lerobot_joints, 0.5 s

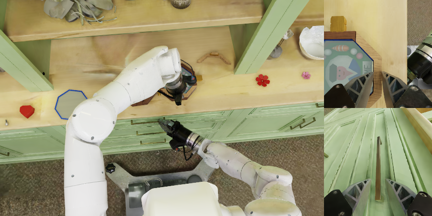R joints -71 -62 16 -53 -44 -17 -38, 446 -4 66, 63 75 -19, 29 -1 96, 27. L joints -4 -89 27 -54 -55 36 -52, 501 -85 243, 2 -25 -97, -100 1 -2, 14. Camera 89 35 1233, 34 -4 -94, -11 -99 0
{"right_j1.pos": -70.5, "right_j2.pos": -61.8, "right_j3.pos": 16.0, "right_j4.pos": -52.7, "right_j5.pos": -44.3, "right_j6.pos": -16.6, "right_j7.pos": -37.8, "right_grip.pos": 32, "left_j1.pos": -4.0, "left_j2.pos": -88.8, "left_j3.pos": 27.3, "left_j4.pos": -54.4, "left_j5.pos": -54.7, "left_j6.pos": 36.5, "left_j7.pos": -51.7, "left_grip.pos": 16}

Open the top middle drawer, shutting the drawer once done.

{"right_j1.pos": -70.5, "right_j2.pos": -61.7, "right_j3.pos": 16.1, "right_j4.pos": -52.8, "right_j5.pos": -44.2, "right_j6.pos": -16.4, "right_j7.pos": -37.8, "right_grip.pos": 32, "left_j1.pos": -5.4, "left_j2.pos": -88.2, "left_j3.pos": 27.0, "left_j4.pos": -55.5, "left_j5.pos": -54.9, "left_j6.pos": 37.2, "left_j7.pos": -52.4, "left_grip.pos": 30}
